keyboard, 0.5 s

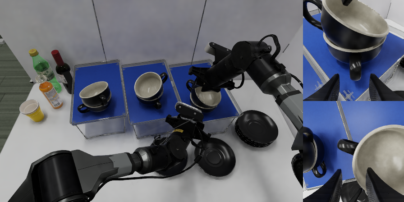R 156 470 427, -30 88 36, 92 37 -12, 29. L 143 556 358, 46 43 78, 86 0 -51, 36. Camera 732, 0 79 61, 100 0 0

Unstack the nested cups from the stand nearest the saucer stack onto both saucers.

L> x1
